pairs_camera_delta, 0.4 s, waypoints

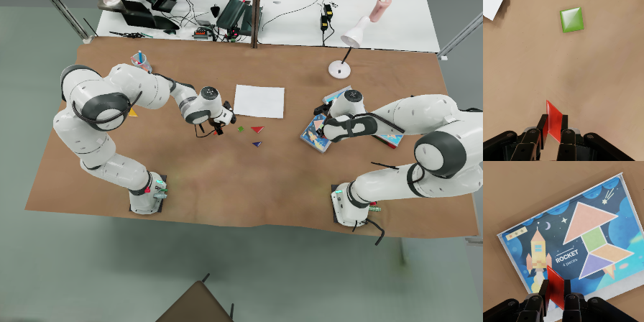R 442 -147 1197, 0 31 95, 88 -45 15, 19. L -131 -171 1227, 0 31 95, 40 87 -28, 19. Camera 1172, 0 -31 -95

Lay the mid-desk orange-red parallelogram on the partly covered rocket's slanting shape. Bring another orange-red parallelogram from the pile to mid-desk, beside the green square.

R: position x=+124 y=-8 z=+0 rotation rx=+0.0 ry=+1.6 rz=+5.2 grip=-19 | L: position x=+83 y=+37 z=-3 rotation rx=-0.1 ry=+2.1 rz=+5.9 grip=-19
